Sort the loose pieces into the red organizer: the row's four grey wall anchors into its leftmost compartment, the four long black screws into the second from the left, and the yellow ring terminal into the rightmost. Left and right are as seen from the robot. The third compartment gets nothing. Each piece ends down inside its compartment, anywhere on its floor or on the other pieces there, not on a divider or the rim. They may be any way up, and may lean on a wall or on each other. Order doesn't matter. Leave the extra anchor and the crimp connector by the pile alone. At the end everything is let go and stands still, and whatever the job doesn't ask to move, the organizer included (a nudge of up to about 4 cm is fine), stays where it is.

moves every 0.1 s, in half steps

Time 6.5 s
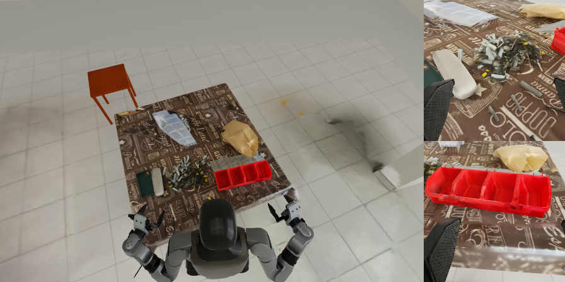C558 R570744322459529587591504541083e562747252 L434744312533525591594496467082e453753249

L503502507501510508500
L504502515502520516500
L505508523502536531500
L507514525503548539500e444470508
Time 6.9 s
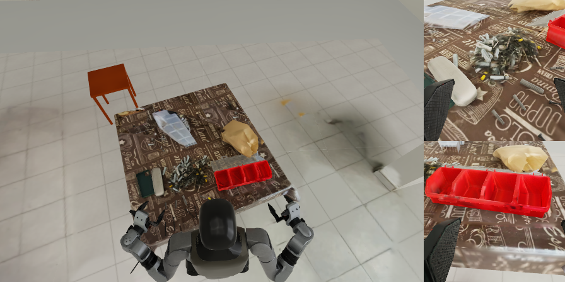C558 R570744322459529587591504541083e562747252 L435744315543528586589507454082e448752251

L507520523502554545500e440464510
L509522520504556545500
L508522515506554543500
L504526513504554545500
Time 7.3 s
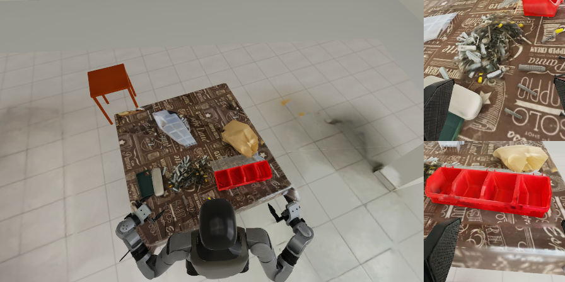C558 R570744322459529587591504541083e562747252 L436747319558538572568526431082e439747254

L503526510504556545500
L505524511506556545500
L505524509506556543500
L503522507506556543500
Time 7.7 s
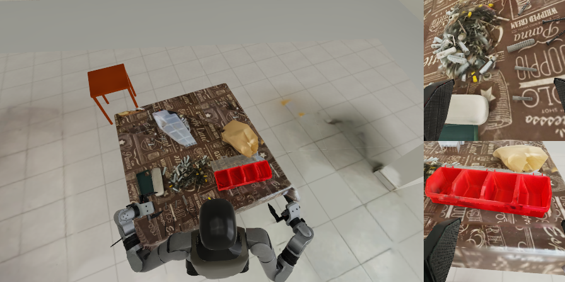C558 R570744322459529587591504541083e562747252 L437752321566557548527542413082e430737261

L501522506506556541491
L499522506506556541491
L499524504506554541486
L498524502504554543490
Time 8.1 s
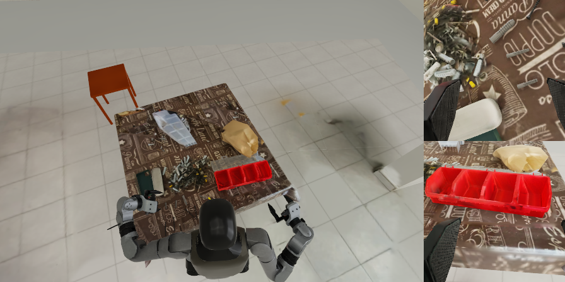C558 R570744322459529587591504541083e562747252 L438755323563572528485547413068e425728270

L498526502504554543486
L494528501503556547491
L494530499501554547486
L492530499501554547490
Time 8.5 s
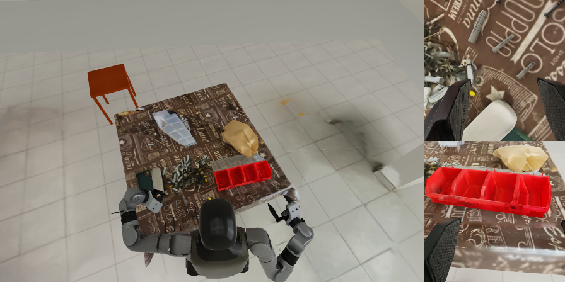C558 R570744322459529587591504541083e562747252 L440760324549587511446540426051e424724279

L490530501501554547486
L488530500503554547491
L488530502503554547486
L491530505503556547490
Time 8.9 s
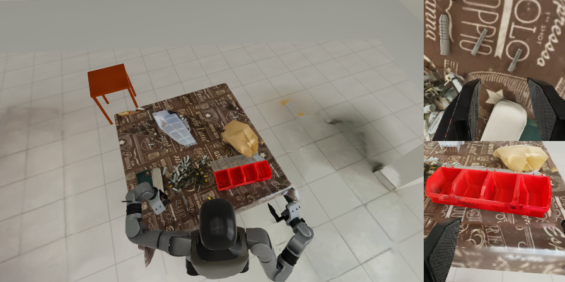C558 R570744322459529587591504541083e562747252 L439765324526597500416523450035e425723285

L493526507506550543486
L491526507505546539490
L493518509506534529494
L492510511505524521500
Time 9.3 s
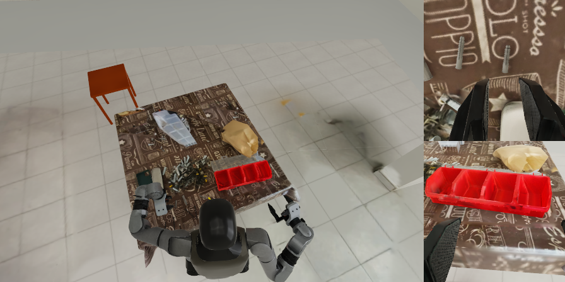C558 R570744322459529587591504541083e562747252 L439770324506600497404505474023e427725289

L495502509504512513500e499488504
L497496510505504507500e497486504
L495492507
L497494508
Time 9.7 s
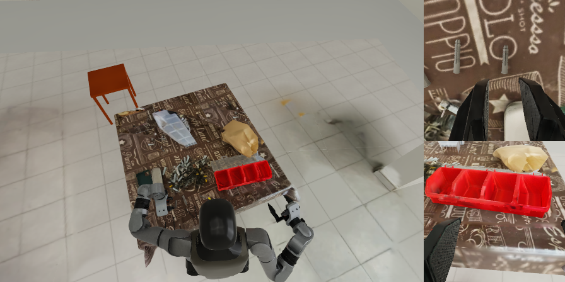C558 R570744322459529587591504541083e562747252 L439771324502600498402502479023e427724289

L495492507
L495492507
L497492508
L499494508
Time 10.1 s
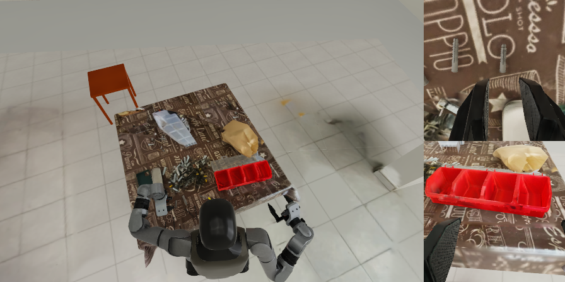C558 R570744322459529587591504541083e562747252 L439771325501600498402501478023e427723289

L499494506
L499496504
hold
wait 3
L499520494500502498500
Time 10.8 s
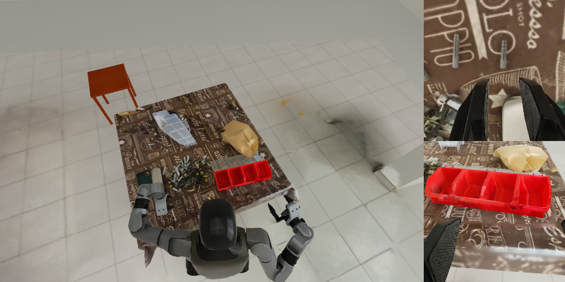C558 R570744322459529587591504541083e562747252 L439770325502600499403502478023e427724289

L497542490500504498500
L497554490
L496552497
L496538499e504508501
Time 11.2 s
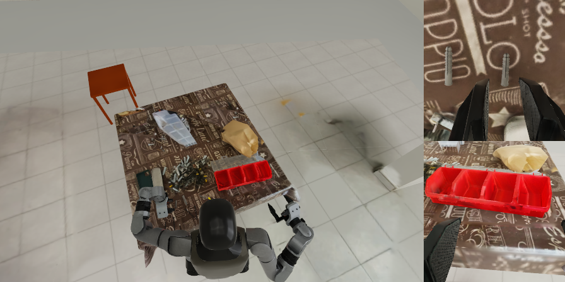C558 R570744322459529587591504541083e562747252 L439777324503600500402503479023e428729288

L494532497e500498502
L493522493
L501518494
L503510496498502502477
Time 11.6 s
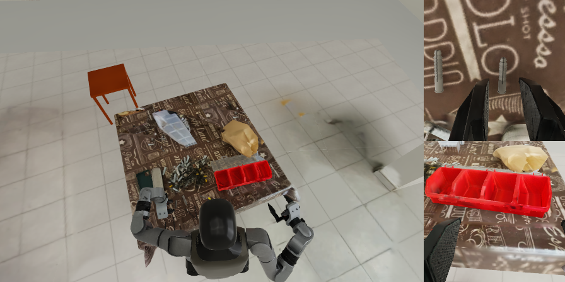C558 R570744322459529587591504541083e562747252 L438781324502600501402502479017e428728288

L503506494498502502477
L503506494498502502489
L503504494498502500495
L501506494496502499495
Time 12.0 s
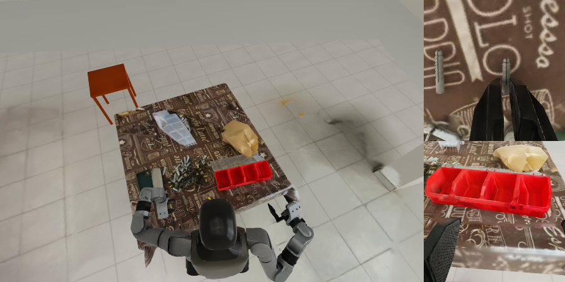C558 R570744322459529587591504541083e562747252 L438781325502600501402502479005e428728288

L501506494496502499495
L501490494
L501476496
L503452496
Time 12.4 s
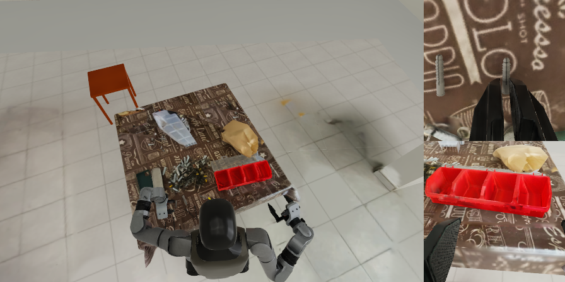C558 R570744322459529587591504541083e562747252 L438779324501600499402501480005e427727288

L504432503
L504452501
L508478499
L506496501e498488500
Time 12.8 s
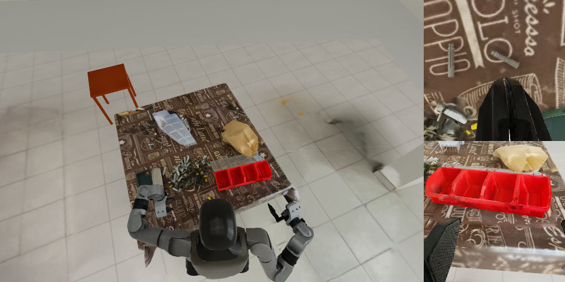C558 R570744322459529587591504541083e562747252 L438772324502600498402501480000e426722288

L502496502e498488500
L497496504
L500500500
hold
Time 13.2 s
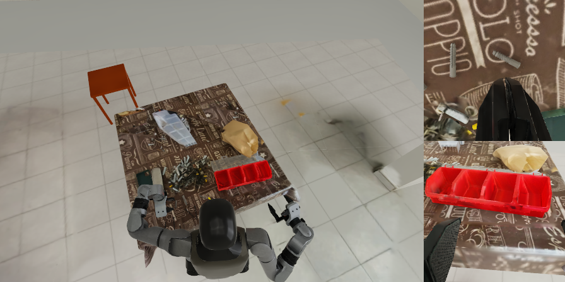C558 R570744322459529587591504541083e562747252 L439772324502600498402501480000e426721288

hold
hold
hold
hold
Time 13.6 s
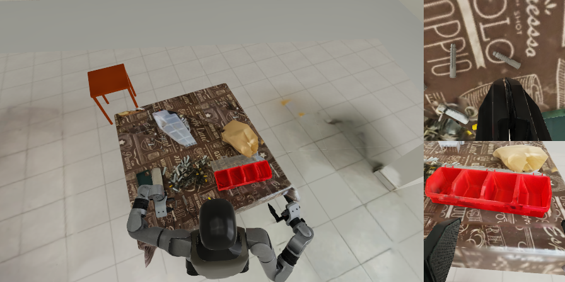C558 R570744322459529587591504541083e562747252 L439772323502600499402501480000e426721288

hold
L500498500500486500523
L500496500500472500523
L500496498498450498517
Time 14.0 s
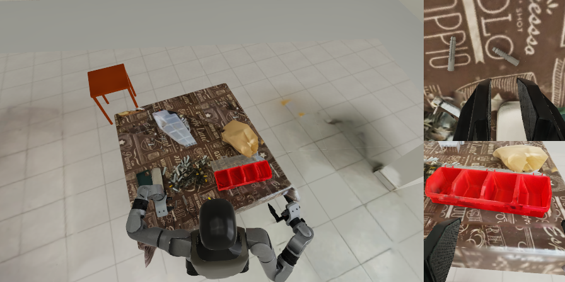C558 R570744322459529587591504541083e562747252 L438771324501600500405501470020e425719287

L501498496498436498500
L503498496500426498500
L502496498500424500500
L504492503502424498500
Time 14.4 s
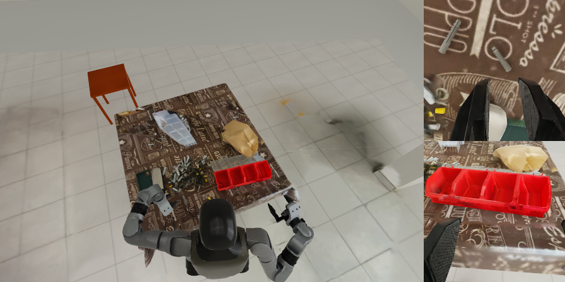C558 R570744322459529587591504541083e562747252 L437771323501600499422500438022e424717283

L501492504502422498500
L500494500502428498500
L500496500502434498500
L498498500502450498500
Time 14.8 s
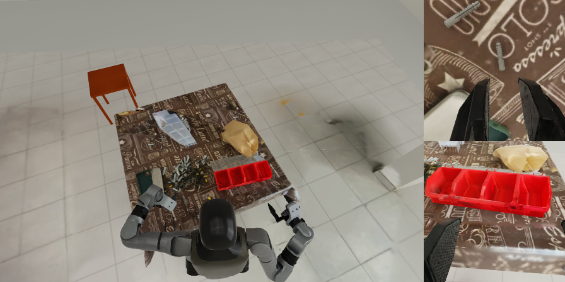C558 R570744322459529587591504541083e562747252 L437770323501600501458501409022e424714280

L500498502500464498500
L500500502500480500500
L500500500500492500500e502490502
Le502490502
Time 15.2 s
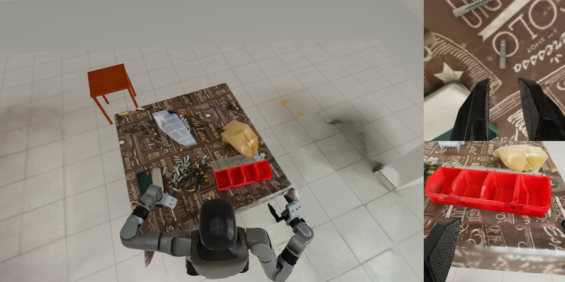C558 R570744322459529587591504541083e562747252 L437770324501600502469502405022e424714280

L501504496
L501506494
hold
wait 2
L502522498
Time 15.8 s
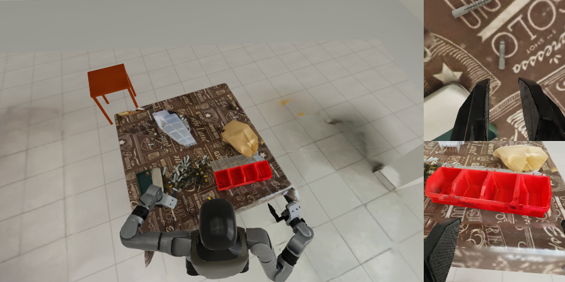C558 R570744322459529587591504541083e562747252 L437770323502600501469502405022e424713280

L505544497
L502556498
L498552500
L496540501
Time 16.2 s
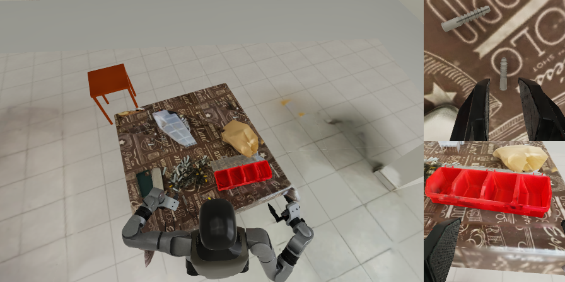C558 R570744322459529587591504541083e562747252 L438779323503600501468502405022e424717281

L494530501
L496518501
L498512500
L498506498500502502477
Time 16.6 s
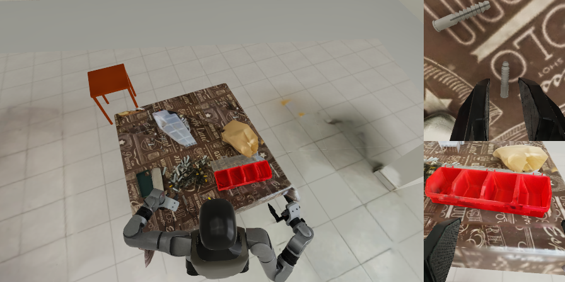C558 R570744322459529587591504541083e562747252 L438781323502600501469502405016e424719281

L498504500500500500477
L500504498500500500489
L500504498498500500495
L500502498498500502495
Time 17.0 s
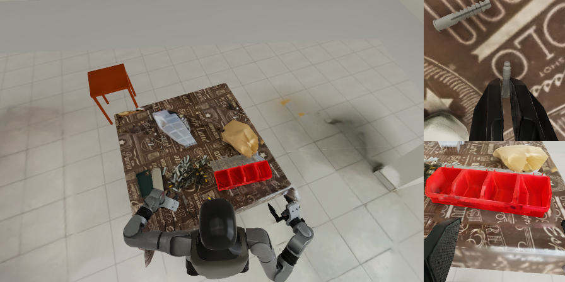C558 R570744322459529587591504541083e562747252 L438782323502600502469502405005e424719281

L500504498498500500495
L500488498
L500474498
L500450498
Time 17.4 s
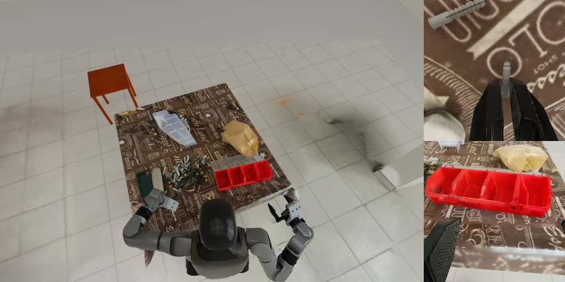C558 R570744322459529587591504541083e562747252 L437781323501600500469500405005e424719281

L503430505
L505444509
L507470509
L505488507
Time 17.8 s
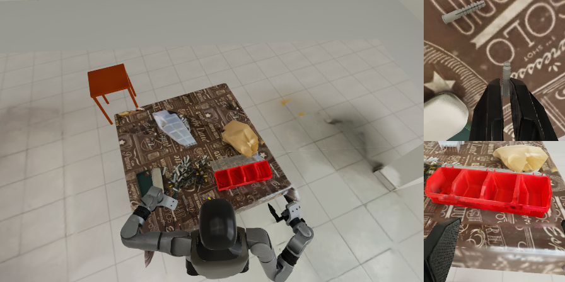C558 R570744322459529587591504541083e562747252 L437773322501600499469500405005e424714280

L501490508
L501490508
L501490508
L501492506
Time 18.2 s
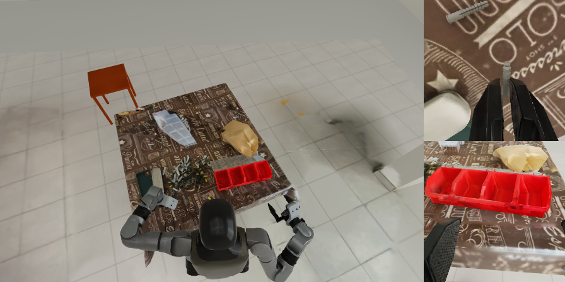C558 R570744322459529587591504541083e562747252 L437773323502600500469501405005e424714280

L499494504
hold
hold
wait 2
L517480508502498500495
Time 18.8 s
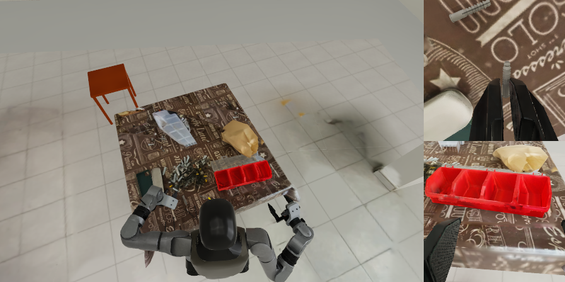C558 R570744322459529587591504541083e562747252 L438772323502600501469501405005e424714281

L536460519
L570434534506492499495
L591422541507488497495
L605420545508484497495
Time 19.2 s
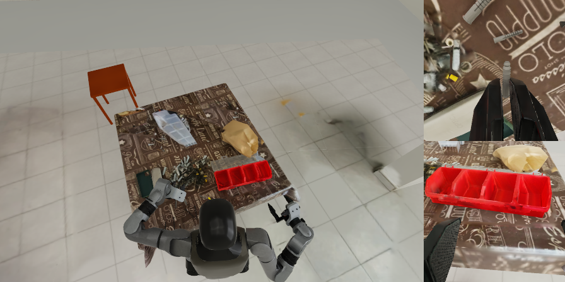C558 R570744322459529587591504541083e562747252 L451759331503600507472508404005e426715288

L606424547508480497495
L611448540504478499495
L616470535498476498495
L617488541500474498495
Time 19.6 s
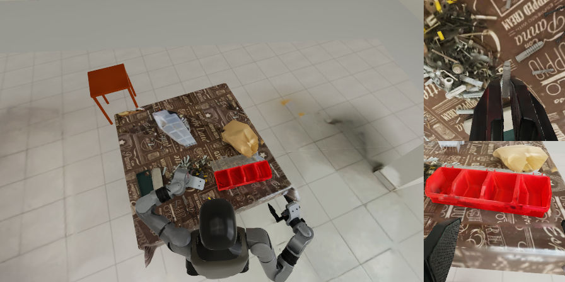C558 R570744322459529587591504541083e562747252 L470747339505599514478515404005e435709304

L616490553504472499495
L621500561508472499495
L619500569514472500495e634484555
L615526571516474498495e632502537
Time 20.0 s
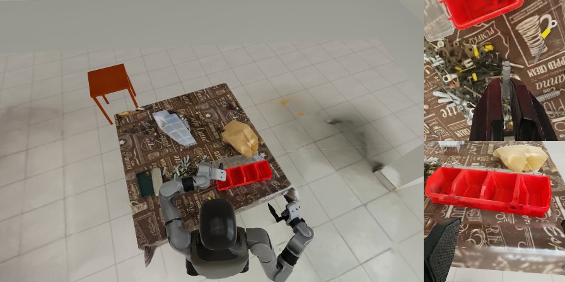C558 R570744322459529587591504541083e562747252 L494746347506598518490518402005e456706318

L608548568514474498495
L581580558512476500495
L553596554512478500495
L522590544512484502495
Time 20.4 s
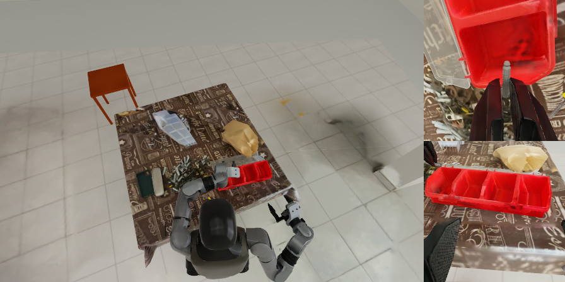C558 R570744322459529587591504541083e562747252 L511761356505597523505523403005e477715320

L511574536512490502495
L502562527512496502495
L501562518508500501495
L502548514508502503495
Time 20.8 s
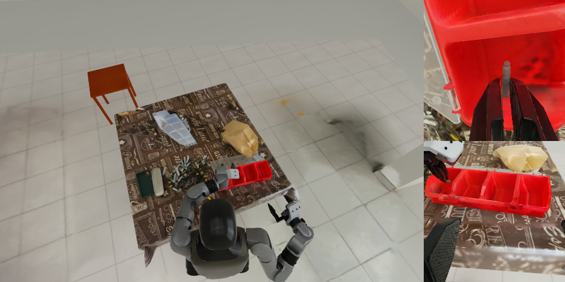C558 R570744322459529587591504541083e562747252 L511774360504597526510525404005e480723318

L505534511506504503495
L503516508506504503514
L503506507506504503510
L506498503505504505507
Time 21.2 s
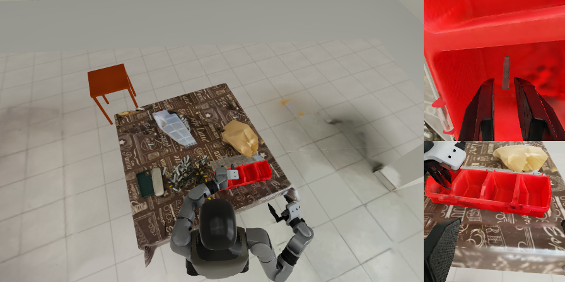C558 R570744322459529587591504541083e562747252 L511777361505596526510526404015e482726317

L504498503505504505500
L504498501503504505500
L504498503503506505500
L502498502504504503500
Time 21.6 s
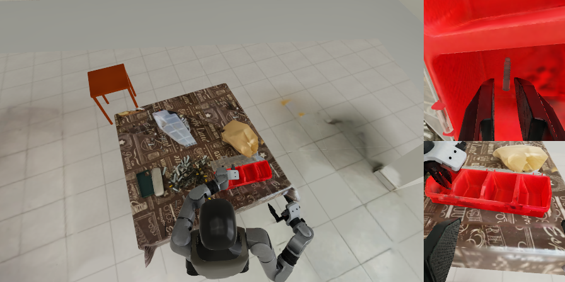C558 R570744322459529587591504541083e562747252 L511777360504596527509527404015e482726317

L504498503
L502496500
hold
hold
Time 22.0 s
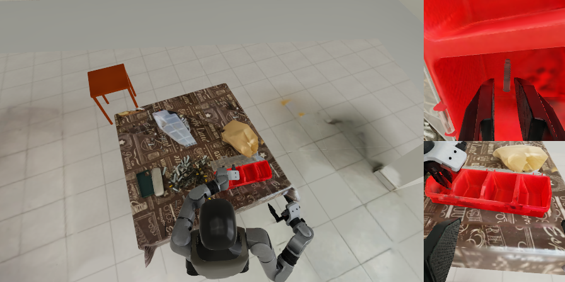C558 R570744322459529587591504541083e562747252 L512777360504596528507528404015e482725317

hold
hold
L504474499500500500508
L507446493500502500508
L494414471496516499505
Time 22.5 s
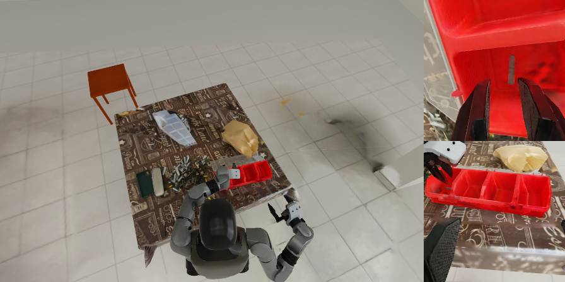C558 R570744322459529587591504541083e562747252 L512770361504596529506529404021e479722318

L477400448488530498500
L445414416482546497500
L433436391478560497500
L412464382478568497500
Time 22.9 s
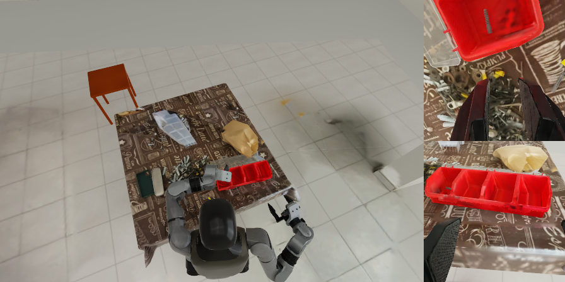C558 R570744322459529587591504541083e562747252 L499756350509598520484521404022e459713318

L412478379477576495500
L409490384477578493500
L412492391477580491500e386480407
L412496397479580491500e409478400
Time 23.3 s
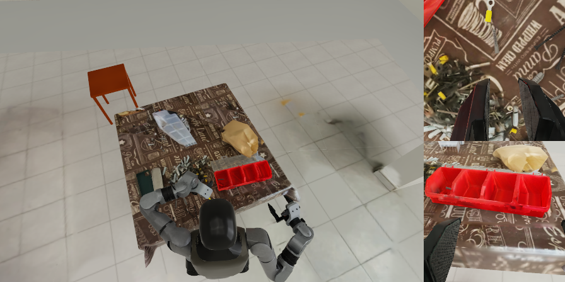C558 R570744322459529587591504541083e562747252 L479755332515599502447510416022e436710305

L412504395477580491500
L408516392475580492500
L404520395477578491500
L399530401479574491500
